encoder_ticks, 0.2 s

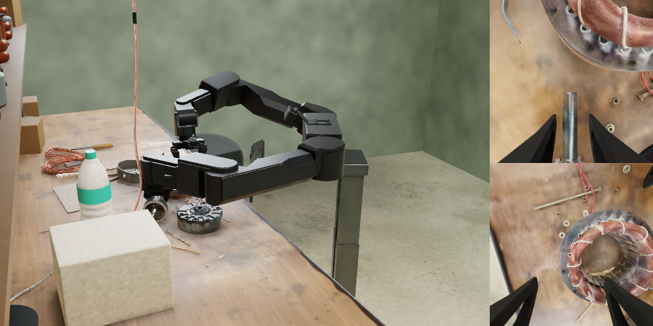R joints -108 12 105 -75 -104 50 69, 548 35 98, -9 21 -97, 94 34 -2, 70. L joints 91 -39 -92 69 90 -56 -69, 627 186 28, 2 -33 -94, -100 -8 1, 34. Torso joints 40. Base. Camera 256 1788 756, 6 -94 -34, -100 -6 0
824,2186,3241,1200,862,2620,2837,70,3083,1604,1001,2831,3075,1415,1258,34,40,0,0,2048

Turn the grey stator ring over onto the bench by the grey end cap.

812,2183,3257,1200,861,2621,2829,70,3083,1604,1001,2831,3082,1414,1253,36,40,0,0,2048
